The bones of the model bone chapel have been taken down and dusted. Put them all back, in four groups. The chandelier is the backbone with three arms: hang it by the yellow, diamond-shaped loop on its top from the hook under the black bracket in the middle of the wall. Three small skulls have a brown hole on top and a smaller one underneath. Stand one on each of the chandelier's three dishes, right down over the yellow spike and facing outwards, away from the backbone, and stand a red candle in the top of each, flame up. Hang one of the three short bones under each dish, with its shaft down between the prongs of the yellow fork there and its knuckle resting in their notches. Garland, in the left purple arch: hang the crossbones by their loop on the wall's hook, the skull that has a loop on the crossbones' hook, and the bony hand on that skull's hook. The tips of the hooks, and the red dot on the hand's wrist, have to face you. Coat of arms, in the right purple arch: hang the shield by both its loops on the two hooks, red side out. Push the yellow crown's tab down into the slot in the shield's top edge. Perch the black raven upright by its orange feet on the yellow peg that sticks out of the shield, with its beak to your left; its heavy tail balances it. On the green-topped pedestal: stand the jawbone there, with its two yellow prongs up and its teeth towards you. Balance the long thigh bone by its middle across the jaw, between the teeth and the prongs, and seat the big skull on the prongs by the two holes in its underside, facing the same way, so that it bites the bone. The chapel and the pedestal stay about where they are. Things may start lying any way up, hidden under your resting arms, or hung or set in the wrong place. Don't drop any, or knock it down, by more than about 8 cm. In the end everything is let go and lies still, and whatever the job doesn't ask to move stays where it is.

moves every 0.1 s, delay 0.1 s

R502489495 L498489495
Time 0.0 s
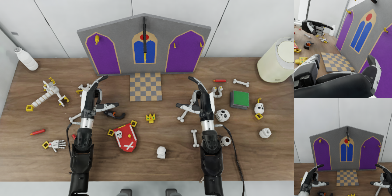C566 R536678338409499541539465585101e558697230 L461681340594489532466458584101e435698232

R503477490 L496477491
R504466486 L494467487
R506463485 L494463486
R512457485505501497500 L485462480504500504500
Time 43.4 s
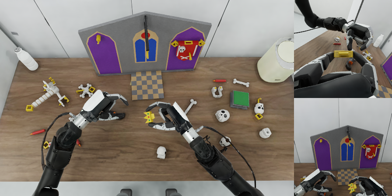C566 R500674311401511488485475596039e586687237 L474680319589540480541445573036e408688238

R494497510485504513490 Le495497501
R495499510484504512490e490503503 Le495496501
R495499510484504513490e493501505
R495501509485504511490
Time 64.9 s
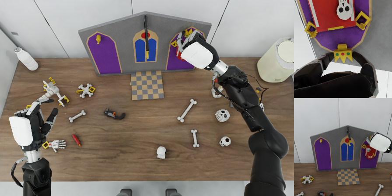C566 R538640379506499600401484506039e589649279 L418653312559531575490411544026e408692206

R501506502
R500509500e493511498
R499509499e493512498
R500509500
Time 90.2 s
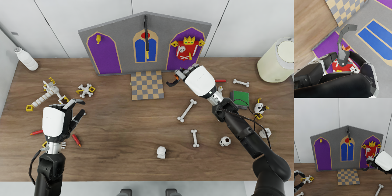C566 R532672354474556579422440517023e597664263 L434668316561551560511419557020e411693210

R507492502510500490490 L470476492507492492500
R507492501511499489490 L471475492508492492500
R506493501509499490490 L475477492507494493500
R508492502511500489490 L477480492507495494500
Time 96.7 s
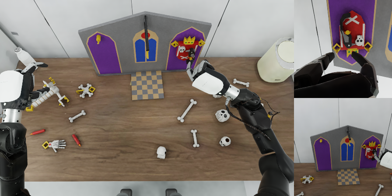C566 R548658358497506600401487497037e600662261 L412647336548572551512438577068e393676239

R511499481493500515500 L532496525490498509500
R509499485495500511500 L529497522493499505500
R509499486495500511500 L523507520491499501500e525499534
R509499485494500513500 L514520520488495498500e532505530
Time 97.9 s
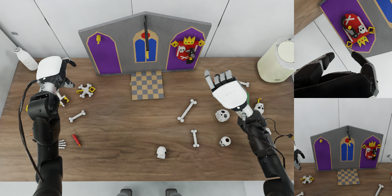C566 R558656343491524597420441508037e604672244 L424670351541589521498478597068e416677263

R506498485495500513500 L499535503489492497500e529508506
R505498485495500512500 L503535502489493495500
R506498485495500512500 L500536501489493496500
R507497484495500513500 L494536502490491498500
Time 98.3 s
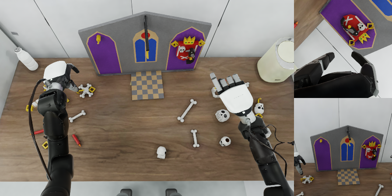C566 R561655339488529595431429513037e604674238 L424683352542590513488491599068e425679265

R507497486496500512500 L493532502492491499500e527505504
R507497484495500513500 L494530501493492500500e531506504
R509497481493500516500 L498529501494492499500
R510495478493500518500 L499519500496495499500
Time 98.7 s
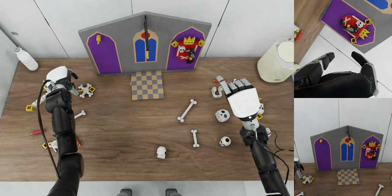C566 R565653334482533593446418519037e604677231 L420694352539592509476500597068e431680266

R511495478493500518500 L500508500
R511495478493501518500 Le517500503
R513495478494502518500 Le521500504
R512495478494501518500 L503499501
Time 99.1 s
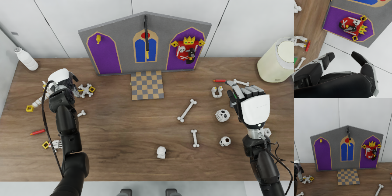C566 R570651327475536590468409528037e603679222 L419697352538592508474502597068e435681266

R512495478493501518500 L503500501
R512495479493501517500
R510494480495501515500 Le520498505
R506496485496501511500 Le523497505
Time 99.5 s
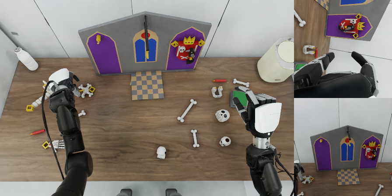C566 R575650320467538587491407537037e602681214 L419697352538592508474502597068e439681267

R504497487497500509500 L504500500
R503497488497500509500
R504497490497500508500 L498501499
R503497491497500507500 L498501499e514497504
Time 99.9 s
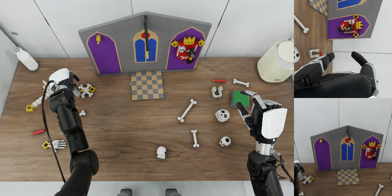C566 R577649316463538585502409541037e600682210 L420696352540591509474502597068e443680268

R501497493499500505500e492506493 Le516497504
R501497493499499505500e490507493 L503500501
R501498492498499507500
R502497491498499507500
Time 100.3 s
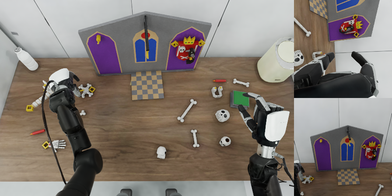C566 R578649314460537584509411544037e598683207 L420697352540591509474502597068e446680269

R500497494499500504500
R499498497
R498498498
R498498498
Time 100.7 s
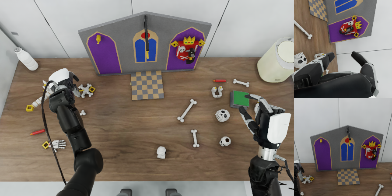C566 R578649313459537583512411545037e598684206 L420697352540591509474502597068e446680269

R499498499
hold
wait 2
L504509500
L507516501
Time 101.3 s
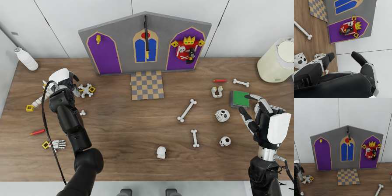C566 R578648313459537583512411545037e598684206 L420696353539591510474501597069e447680269

L508516500
L507519498
L505516499
L505515499e509502498
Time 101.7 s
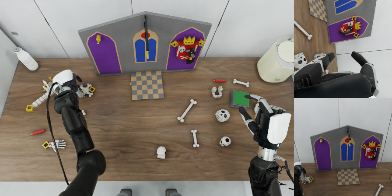C566 R578648313459537583512411545037e598684206 L423701353540591510474501597069e449681267

L504512498e509501498
L505510499
L504509500
L503510500
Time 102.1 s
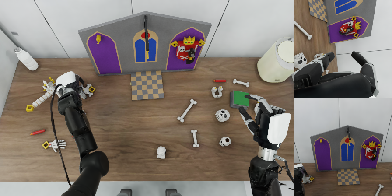C566 R578648313459537583512411545037e598684206 L424704353539591510474501597069e451681267

L503511499
L502509498
L501506498
L500503498
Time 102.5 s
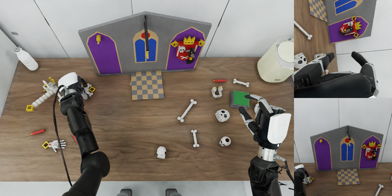C566 R578648313459537583512411545037e598684206 L425707353540591509475501597069e452682266

L499502499
L499502499
L499502499
L500502499
hold
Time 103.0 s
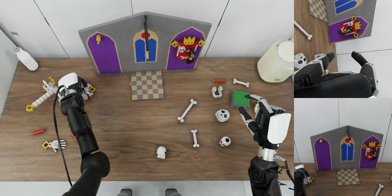C566 R578648313459537583512411545037e598684206 L425707353540591509474501597069e452682266

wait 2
L500500500500500500460
L500500500500500500460
L500500500500500500460
L500500500500500500472
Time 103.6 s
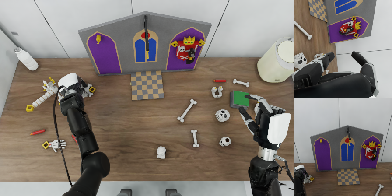C566 R578648313459537583512411545038e598684206 L425707353540591509474501597032e452682266

L500500500500500500475
L500500500500500500475
L500500500500500500475
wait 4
R486506502500497495492 L500486500
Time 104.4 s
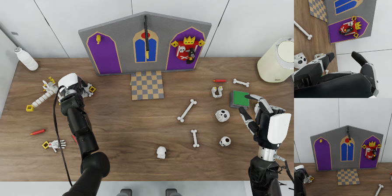C566 R578648313459537583512411545038e598684206 L425707353540591509474501597031e452681266

R473512505500493489492 L500473501
R476511505500494491500 L500476502
R476513506499494492500 L510479508505505499490
R472516507499493490500 L520486509506509497490
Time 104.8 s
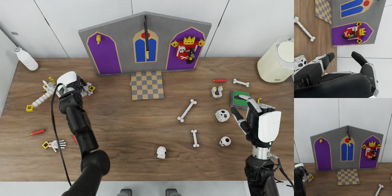C566 R571651314458541581499411545037e598684208 L427701354541591509476501597031e452680268

R469516507499492489500 L521490508505510497490
R468516507499492489500 L524495505504511497490
R467517508499491488500 L529498505505512496490
R468516507499491489500 L528500504504511496490
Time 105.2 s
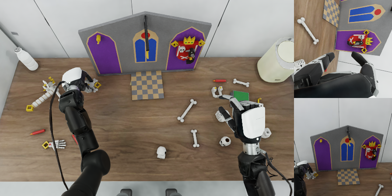C566 R559658316457549576481413545037e598684213 L436699356547588508490496599031e453680267

R469516507499492489500e497502517 L528502501504511495490
R467517507500492488500e495502518 L530501500505512495490
R468516506500492490500 L527502499504511495490
R467516506499492490500 L528502497503510494490e493507492
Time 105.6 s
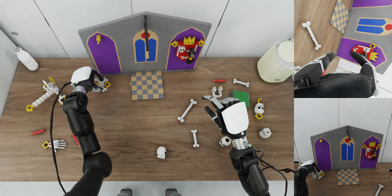C566 R547664319457556571464417543037e598684219 L447699356554584506505490599031e453682265

R466517507499491488500 L530501496503511493490e491508491
R468515507500492489500 L526503494503510496490
R468515507500492489500 L523503492503510495490
R466517507500492489500 L528501491503511493490
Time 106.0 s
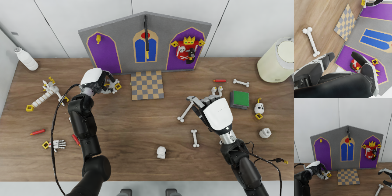C566 R536670321460563567449424540037e596684226 L458699354563578501518485597031e452684263

R468516506499492489500 L526501491502510493490e491507492
R468515507499492489500e497494528 L527501489502509492490e488508490
R466515508500491488500e497492531 L528504486502510493490
R469515507500492489500 L521504487501509494490
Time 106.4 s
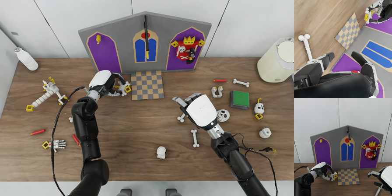C566 R524676323463569562434433535037e594683235 L471699351571570494529478593031e451686260

R469515508500492488500 L523502484501509492490
R466516507500491487500 L528499481501510490490e492507489
R471512506500493490500 L523500484501509492490e488507490
R475509505501494492500e495490525 L522503481500509493490
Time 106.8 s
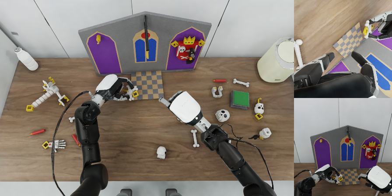C566 R514682326468575558422444529037e592681245 L481698344579560485538473589031e450689256

R477510504500494492500e497488525 L521500480500509489490
R483509503500495493500 L517500483500507491490
R492504503501498496500 L518501481498507491490e490506490
R498502502 L520497479498508489490e489506489
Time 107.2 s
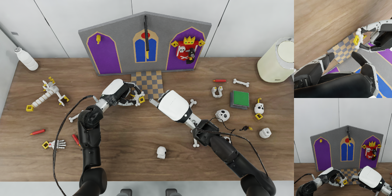C566 R507684327470577556417450525037e590678251 L488697338585548478541467585031e449691253

R499502501 L516501481499507493490
Re504494504 L510502484498505493490
Re505494505 L509498485498504492490
L509498486499504493490e492504492
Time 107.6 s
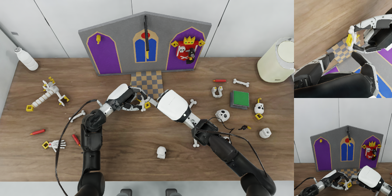C566 R507685327471577557417451525037e591678252 L493697332588538470543464583031e447692250

L508498488499503494490e489503493
L506501491499503497490
L502501494499502498490
L502498494499501497490
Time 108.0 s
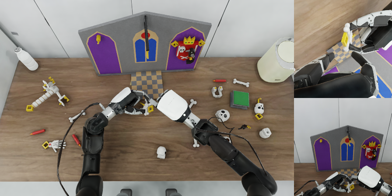C566 R507685327471577557416451524037e591677252 L496696328589531466544462582031e446693248

L502497493499501496490
L503498493499502496490e490502496
L504498493500502496490e488501497
L502501495
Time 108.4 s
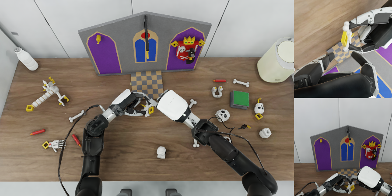C566 R507685327471577557416451524037e591677253 L498695326590525464543461581031e445694247

L499501498
L498500500
L499498500
L499498500
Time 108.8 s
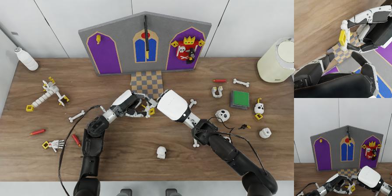C566 R507685327471577557416451524037e591677253 L498695325590525464543461581031e443694246

hold
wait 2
R494508498
R489514497499500499500
R488514496
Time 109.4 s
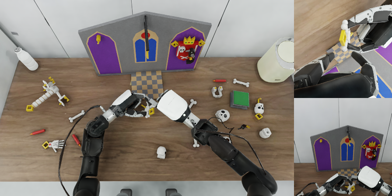C566 R506686327471577557416451525037e590677253 L498695325590525464543461581031e443694246

R488511496
R490511497
R491511497
R492509497
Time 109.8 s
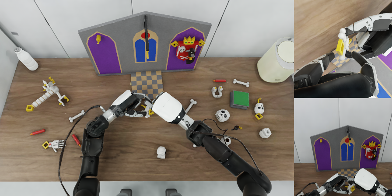C566 R502690327472578556416451525037e587679253 L498695325590525464543461581031e443694246

R493508498
R493507498
R493508497
R493507497
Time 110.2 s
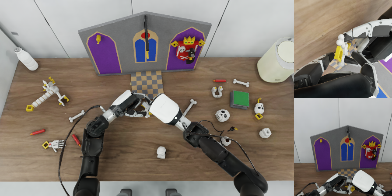C566 R500692326471578556416451525037e585681253 L498695325590525464543461581031e443694246

R495506498
R497504499
R499502499
R499502499
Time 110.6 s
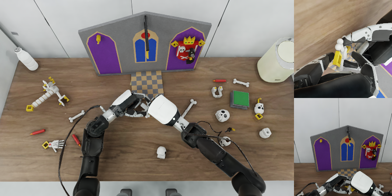C566 R499693326471578556416451525037e584681252 L498695325590525464543461581031e443694246

R499502499
R499501499
hold
hold
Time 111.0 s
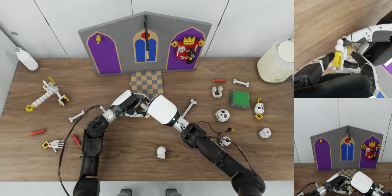C566 R499694326472578556416451525037e584681252 L498695325590525464543461581031e443694246

hold
R500500500500500500466
R500500500500500500466
R500500500500500500488
R500500500500500500488
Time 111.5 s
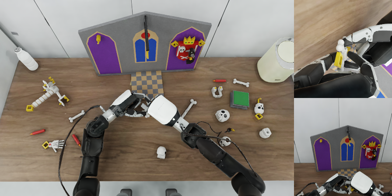C566 R499694326472578556416451525016e584682252 L498695325590525464543461581030e443694246

R500500500500500500488
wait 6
L500500500500501500540
L500500500500500500540
L500499500500500500539
R500500500500500500491 L500500500500500500520
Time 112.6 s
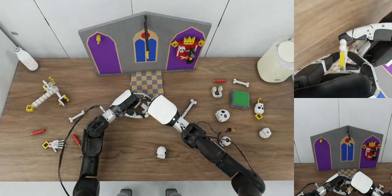C566 R499694326472578556416452525014e584682252 L498695325590525464543461581061e443694246

R500500500500500500491 L499501500500500500511
R500500500500500500491 L500500500500500500505
hold
hold
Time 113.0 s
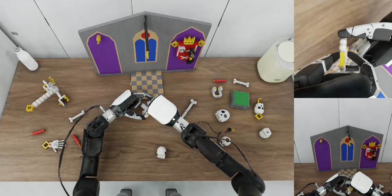C566 R499694326472578556416452525014e584682252 L498695325590525464543461581069e442694247

hold
L492494502
L484488504
L476483506
L471479508
R501498499498501504491 L472473506506498501500e475495505
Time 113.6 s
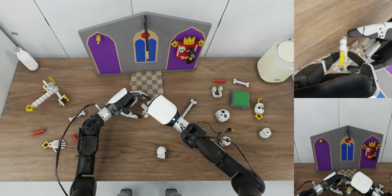C566 R499694326472578556416452525014e584682252 L491691326590524463543461581069e438693248

R501497499496501507491 L474468503511498500500e476496500
R502496498495501509491 L477467500513498500500
R503495499495501510491 L481468494512498499500
R504496499494501511491 L483465490512498498500
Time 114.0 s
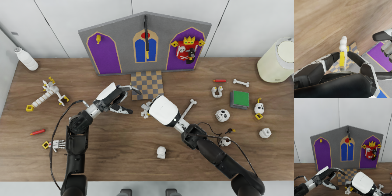C566 R499693324464578552421445528014e584683250 L483678327591528469541450576069e432692248

R504497499493501511491 L484465487513499497500
R504497499493501511491 L487468482511500497500
R503496499494502511491 L490470478510501497500e486502488
R503496499494502511491 L491471476509501496500e486502487
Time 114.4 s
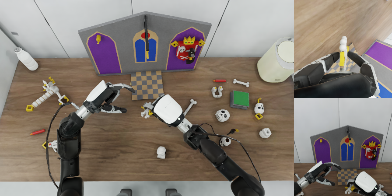C566 R500691324453576545431436534014e583684248 L478665320592527473538436567069e429693245

R503496498493501512491 L493475474507502496500
R503496499493501511491 L496478470505503496500
R504496499493502511491 L497479468505504495500
R503497499496502507491 L498488480503503497500
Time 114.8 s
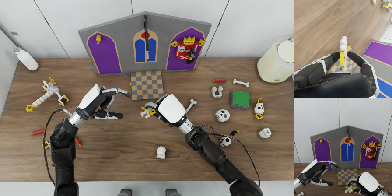C566 R500689323442572539441430541014e583686245 L477655310593523471536428559069e426694241

R502497499496501507491 L499491479500503497500
R502496499495501510491e502500498 L500487472499504495500
R503495499494502511491e502500497 L501484465500506493500
R503498500496502506491 L500491477500503496500
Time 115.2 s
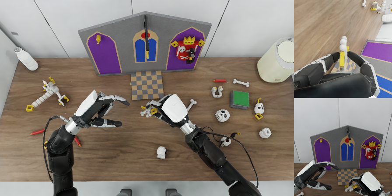C566 R501687323434566536451426546014e582687244 L477649300593516466534425557069e425695236

R503499499496501506491 L500493478497503496500
R503497499494501510491 L501489471495506493500
R503496498494501511491 L502487465495507491500
R502496497493501513491 L501488464492507490500
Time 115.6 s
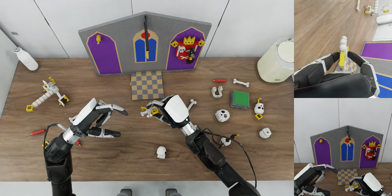C566 R501687321427561531459425552014e582688242 L477645290591506459532425558069e425697230

R503494497491501515491 L501488464489507488500
R502497498494501510491e501501496 L501494477492504493500
R503496498494502510491e501501496 L500495481490503493500
R503494498492502513491 L499492479487504490500
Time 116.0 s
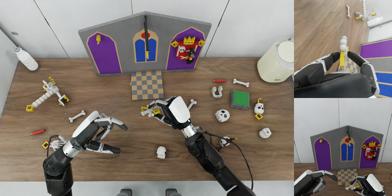C566 R502684321418550527473424559014e580689239 L477641280587489452528430566069e426698221

R504493497491502516491 L499492479485505488500e493500470
R504493496491502517491 L499494483483504488500e488498470
R504492497491502517491 L499500488482504491500
R505492498491502517491 L499502490482503491500
